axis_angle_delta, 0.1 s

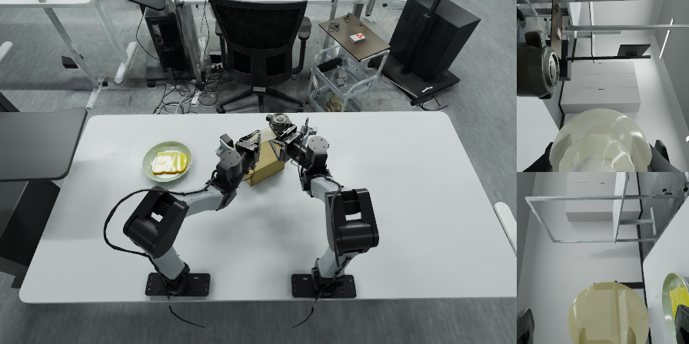R 434 -70 246, 70 71 0, 0 -1 -100, 85. L 420 -18 243, 91 -42 -1, 1 0 100, 36. Camera -176 -33 984, 53 1 -85, 1 -100 -1

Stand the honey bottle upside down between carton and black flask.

right position: 0.5 0.3 -0.1; rotation: -0.56 -0.39 -0.73 0.4
left position: 0.0 0.0 0.0; rotation: -0.35 -0.90 -0.26 0.1; gripper: 3.2
